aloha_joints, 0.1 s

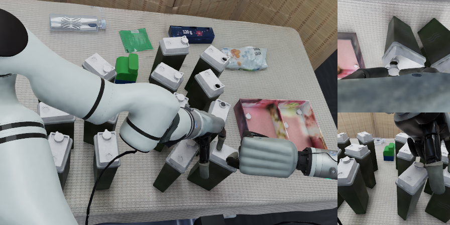R joints 53 -43 -30 -119 -121 69 -54, 243 -174 221, 34 1 -94, -1 100 0, 16, tips -11 99 114, -29 113 142, -31 81 89, -41 86 70, -56 84 59. L joints -83 -73 -39 -120 142 -38 -102, 233 -96 220, -61 -33 -72, 73 -60 -33, 93, tips -11 71 140, -1 152 148, 13 80 96, 28 85 79, 41 88 64. Camera -5 199 853, 47 -28 -83, -14 -96 25
[-1.444, -1.267, -0.674, -2.087, 2.477, -0.664, -1.788, 0.99, -0.011, 0.071, 0.140, -0.001, 0.152, 0.148, 0.013, 0.080, 0.096, 0.028, 0.085, 0.079, 0.041, 0.088, 0.064, 0.927, -0.751, -0.520, -2.083, -2.111, 1.205, -0.939, 0.17, -0.011, 0.099, 0.114, -0.029, 0.113, 0.142, -0.031, 0.081, 0.089, -0.041, 0.086, 0.070, -0.056, 0.084, 0.059]

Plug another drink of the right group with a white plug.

[-1.447, -1.268, -0.668, -2.089, 2.469, -0.670, -1.789, 1.00, -0.011, 0.071, 0.140, -0.002, 0.152, 0.148, 0.013, 0.080, 0.096, 0.028, 0.085, 0.079, 0.041, 0.088, 0.063, 0.912, -0.782, -0.513, -2.068, -2.100, 1.202, -0.954, 0.00, -0.012, 0.099, 0.115, -0.029, 0.114, 0.143, -0.031, 0.081, 0.089, -0.041, 0.086, 0.070, -0.056, 0.084, 0.059]
